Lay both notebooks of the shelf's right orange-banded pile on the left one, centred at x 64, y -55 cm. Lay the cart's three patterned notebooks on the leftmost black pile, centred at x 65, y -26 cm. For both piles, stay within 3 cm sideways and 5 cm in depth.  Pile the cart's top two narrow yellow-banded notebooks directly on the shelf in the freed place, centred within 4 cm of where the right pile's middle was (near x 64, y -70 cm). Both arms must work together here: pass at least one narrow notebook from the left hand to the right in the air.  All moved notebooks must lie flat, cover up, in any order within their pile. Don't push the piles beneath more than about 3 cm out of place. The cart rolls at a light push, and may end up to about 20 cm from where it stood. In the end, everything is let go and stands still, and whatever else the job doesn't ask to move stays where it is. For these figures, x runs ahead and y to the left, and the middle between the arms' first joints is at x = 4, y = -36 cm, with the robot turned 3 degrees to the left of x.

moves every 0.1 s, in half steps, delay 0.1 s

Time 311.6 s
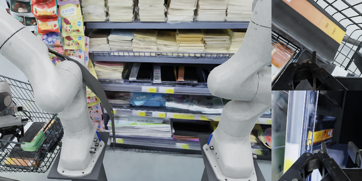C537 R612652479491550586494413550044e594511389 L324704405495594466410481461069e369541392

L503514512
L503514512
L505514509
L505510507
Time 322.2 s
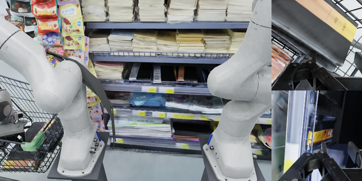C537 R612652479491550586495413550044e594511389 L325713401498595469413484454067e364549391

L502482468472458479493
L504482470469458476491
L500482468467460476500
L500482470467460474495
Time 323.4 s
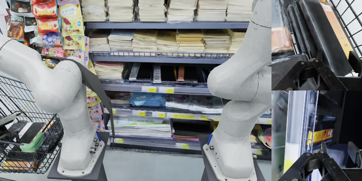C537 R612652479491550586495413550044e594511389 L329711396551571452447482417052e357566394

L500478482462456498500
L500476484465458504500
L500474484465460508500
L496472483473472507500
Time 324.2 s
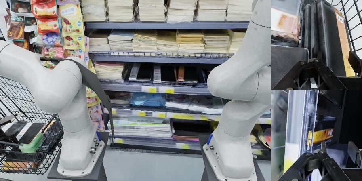C537 R612652479491550586495413550044e594511389 L331711395567562459475466409052e354575395

L491476487488498501500
L491476487488498501500
L491476487488498501500
L491476487488498501500
L491476487488498503500
L491476487488498503500
L491476487488498503500
L491476487488500501500
L497476490484486500500
L505478493478474499500
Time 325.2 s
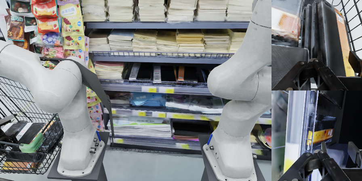C537 R612652479491550586495413550044e594511389 L331711395568561459477465409052e354575395

L507474491471472503500
L509470491467476506500
L508468487467490510500
L508466483468500516500
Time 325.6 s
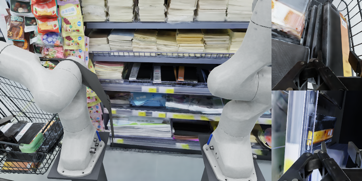C537 R612652479491550586495413550044e594511389 L332711396571560463488458410052e354576395

L508464481467510520500
L509462477469518525500
L513460471470524531500
L518460468472530535500
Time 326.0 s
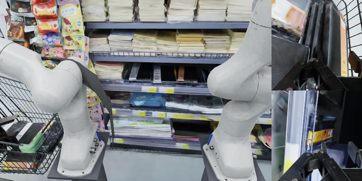C537 R612652479491550586495413550044e594511389 L332710396566560454489448415052e355574399

L522458464473534537500
L527458463473536539500
L528456467477536540494
L529454479481536542494
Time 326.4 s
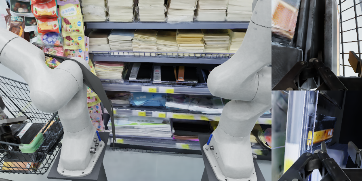C537 R612652479491550586495413550044e594511389 L333710392546563438483437424051e359566405

L528454487489534541494
L527452493498532538500
L525452495500526532500
L525452495504524533500
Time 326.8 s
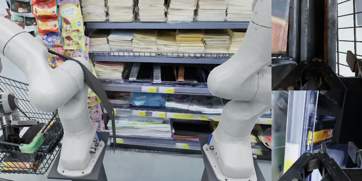C537 R612652479491550586495413550044e594511389 L335710389523565428481430431044e364559411

L523454495506526535500
L520456498504522531500
L520458502503512523500
L515458508502504514500
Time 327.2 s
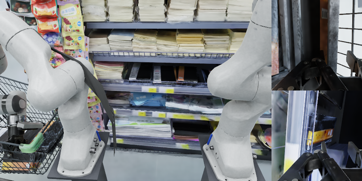C537 R612652479491550586495413550044e594511389 L337710386505568427479429433044e368553414

L509462511503500512500
L505464511503498510500
L503464512503498510500
L503466512501498508500
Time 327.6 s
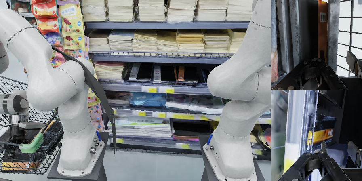C537 R612652479491550586495413550044e594511389 L338708386502569427480429432044e370551415

L501472512501500506500
L499482508
L500494502
hold
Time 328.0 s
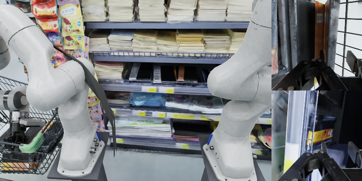C537 R612652479491550586495413550044e594511389 L338704388500569428483429432044e373547415

L498508496
L498510498
L498510498
L498510500
L498510500
L498508500
L498508500
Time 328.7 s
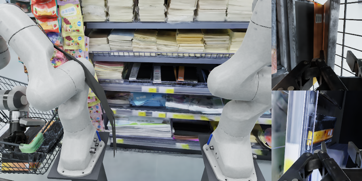C537 R612652479491550586495413550044e594511389 L339704387500569428483429432044e373547415

L496506502
L494504501
L494504501
L494502501
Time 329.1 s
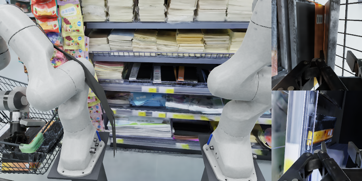C537 R612652479491550586495413550044e594511389 L339704387500569428483429432044e373547415

hold
hold
hold
hold
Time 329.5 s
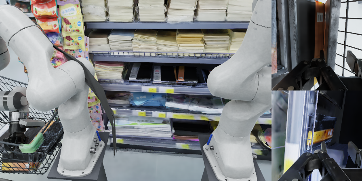C537 R612652479491550586495413550044e594511389 L338705387500569428483429432044e372548415

hold
L503502506500500500477
L505506511500500500477
L505508511500500500480
L505510513500500500469
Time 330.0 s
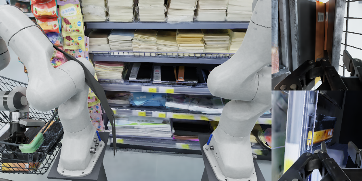C537 R612652479491550586495413550044e594511389 L338705388500569428483429432027e372548415

L507512513500498500478
L507512513498498500480
L505508509498498500486
L504504504498498502486
